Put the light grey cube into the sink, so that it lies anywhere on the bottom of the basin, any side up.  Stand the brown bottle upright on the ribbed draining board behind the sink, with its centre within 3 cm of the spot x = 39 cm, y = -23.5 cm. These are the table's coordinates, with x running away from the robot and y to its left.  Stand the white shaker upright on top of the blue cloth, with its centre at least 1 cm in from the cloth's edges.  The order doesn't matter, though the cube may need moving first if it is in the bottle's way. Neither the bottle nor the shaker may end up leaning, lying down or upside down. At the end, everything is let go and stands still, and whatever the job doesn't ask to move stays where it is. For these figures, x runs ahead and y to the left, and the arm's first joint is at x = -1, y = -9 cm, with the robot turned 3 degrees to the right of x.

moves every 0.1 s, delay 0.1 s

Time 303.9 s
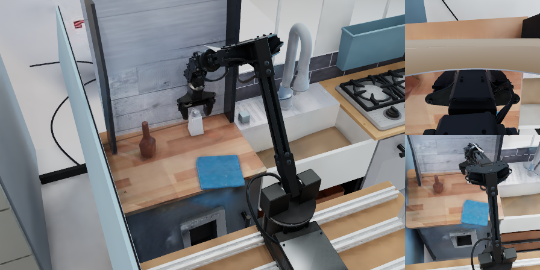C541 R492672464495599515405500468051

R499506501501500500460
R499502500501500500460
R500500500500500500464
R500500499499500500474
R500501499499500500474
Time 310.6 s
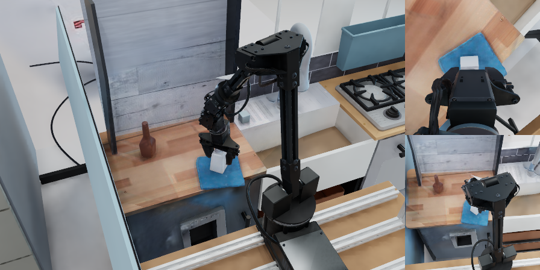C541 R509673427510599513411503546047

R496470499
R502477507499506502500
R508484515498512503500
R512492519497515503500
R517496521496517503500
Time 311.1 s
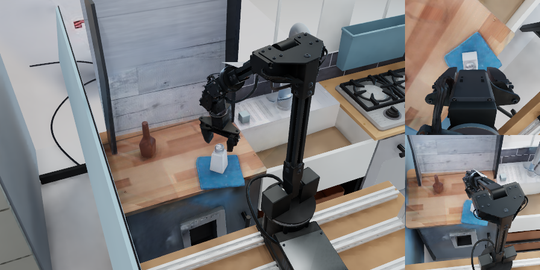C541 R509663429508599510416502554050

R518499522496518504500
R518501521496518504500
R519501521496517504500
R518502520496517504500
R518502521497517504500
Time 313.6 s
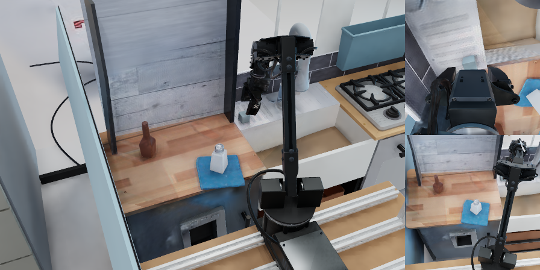C541 R529674474483598495483502599054

R496507502
R497507502
R498505502
R499501502
R499500502
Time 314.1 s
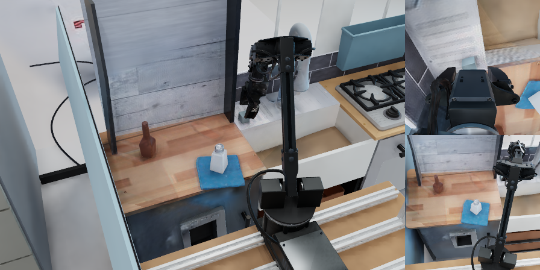C541 R528677474483598494483503599054

R498500502
R499500503
R498499502
R499500502
R499500501
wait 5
R500504501
R498509501
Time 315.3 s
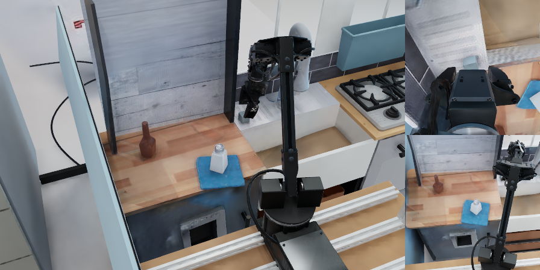C541 R527677474483598495484502599054

R498512501
R497513500
R498510500
R499506500
R499503500500500501460
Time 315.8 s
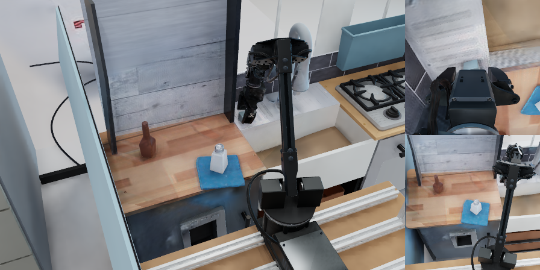C541 R526682475483598495484502599054

R500500500500500500460
R501500500500500500460
R501501499500500500477
R501501500500500500478
R501501499499500500478
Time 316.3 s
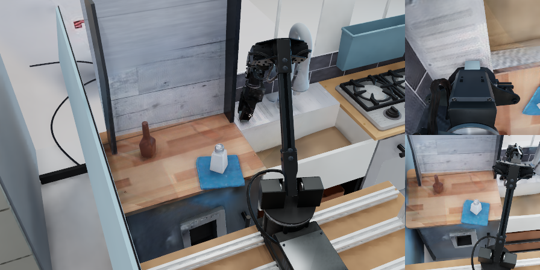C541 R526682475482598496484502599023

R501501499499500500478
R501492500
R502485500
R502476500
R503468502
R503477503
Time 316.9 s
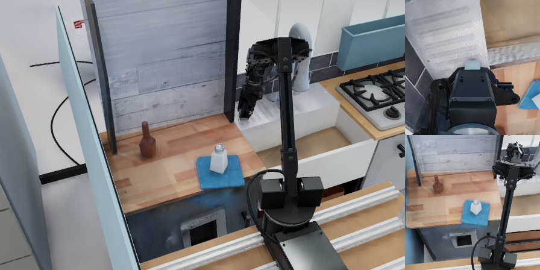C541 R526678474482598493484504599023

R502490502
R502497500
R503499500
R502498500
hold
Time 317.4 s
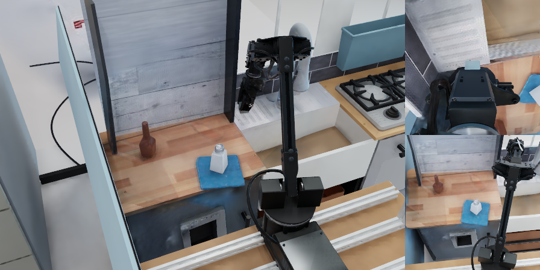C541 R525674475482598494483503599023

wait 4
R505501492500505500490
R511503484500510500490
R515505477501514500490
R520508473500518500490
R521510473499518500490
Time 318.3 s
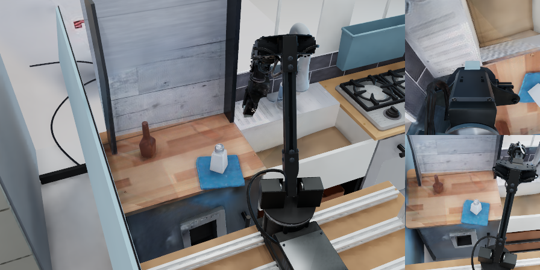C541 R528674470482598498494501600023

R519512475500517501490
R519518477500516501490
R521524477499515501490
R516520482499511501490
R514524488499508501490
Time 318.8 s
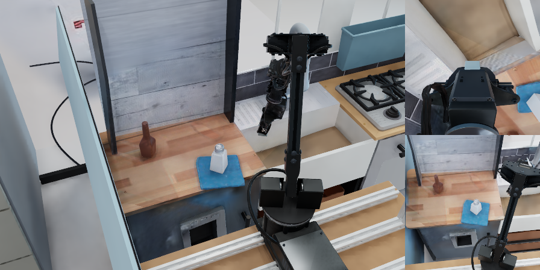C541 R539681458483598504523500597023

R513532490499506500490
R514537488498506500490
R510535489497505501490
R507530492498504501490
R504526494499503501490
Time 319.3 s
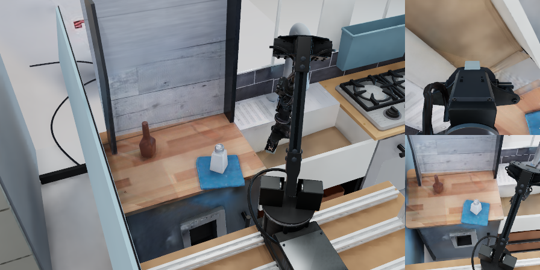C541 R544695455483598505533500594023

R502516496
R503514496
R502515497
R502514497
R502512499
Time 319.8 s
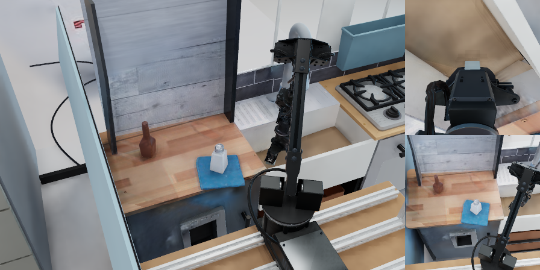C541 R544702453482598504535503594023

R502508500
R502507500
R502509500
R502510501
R502509500
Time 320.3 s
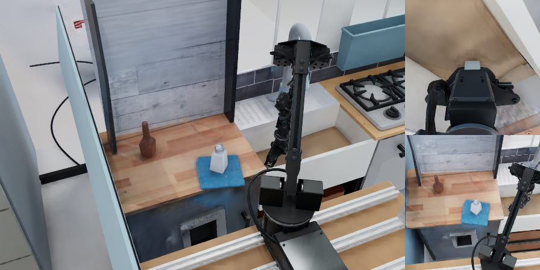C541 R544706453482598504535503594024

R502505500
R502503500
R502503500
R502503500
R502502501
R502502499
R502502500
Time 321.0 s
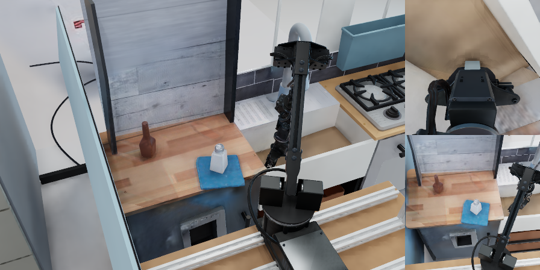C541 R545707453482598504535503594024

hold
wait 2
R500501499500500500514
R500501499499501500513
R500500501500500500510
hold
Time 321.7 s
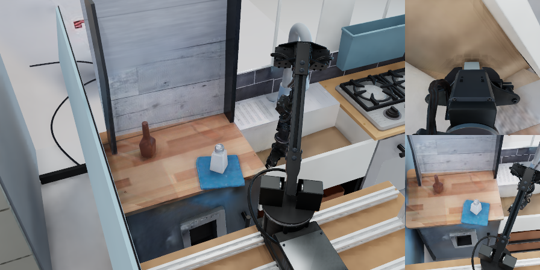C541 R545708453482598504535502593034

hold
hold
R502488499500500500520
R503477499500500500520
R501460500500500499496
R498448500499501498489
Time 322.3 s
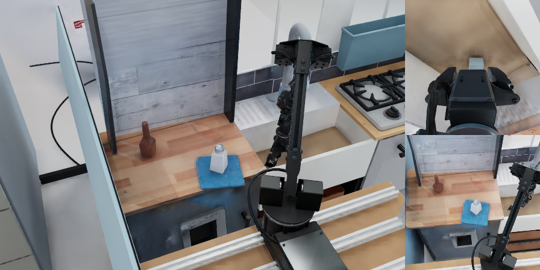C541 R546702455483598505535501594051

R488446502499500497495
R479447503500499497500
R463455497499497498500
R451463494499497498500
R452475491499496499500
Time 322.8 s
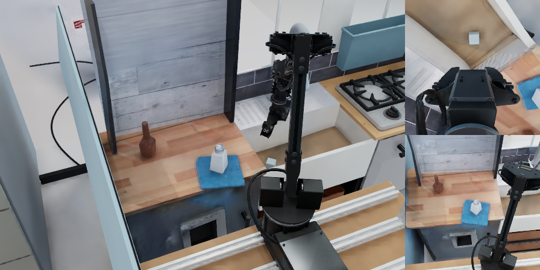C541 R538677456487599505540501592043

R458483489500496499500
R462487489
R475493490498497499500
R474492491499497500500
R469491490
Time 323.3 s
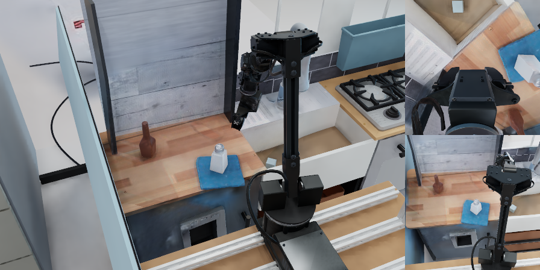C541 R522670453487599504537501593043

R463488489499498499500
R473492491499497499500
R473491493499497499500
R468488493
R462486493500497498500
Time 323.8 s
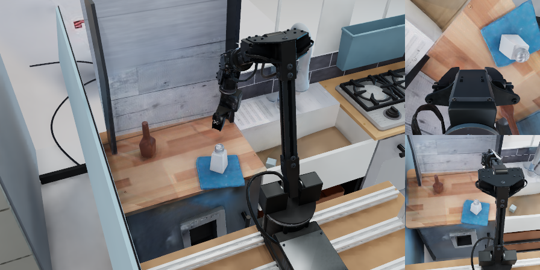C541 R508666448488599501539504592043

R473490494501497498500
R473491494500497499500
R469489493499499498500
R463487492
R473492492500497498500
